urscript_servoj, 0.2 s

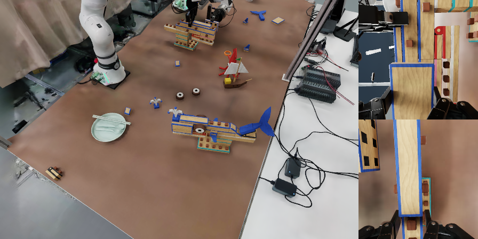R joints 64 18 -1 -112 0 130 61, 277 18 173, 1 0 -100, 3 -100 0, 42. L joints -4 31 -20 -137 -110 104 -100, 395 96 152, 3 -100 0, 1 0 -100, 64. Camera 838 -1160 901, -28 50 -82, 88 48 -1
servoj([1.1125, 0.3083, -0.0212, -1.9544, -0.0036, 2.2607, 1.0652]) # right
rq_move(134) # right
servoj([-0.0613, 0.5346, -0.3467, -2.3829, -1.9119, 1.8165, -1.7383]) # left
rq_move(71) # left

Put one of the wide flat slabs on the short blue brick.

rq_move(135) # right
servoj([-0.0760, 0.5701, -0.3500, -2.3450, -1.9126, 1.8324, -1.7504]) # left
rq_move(185) # left
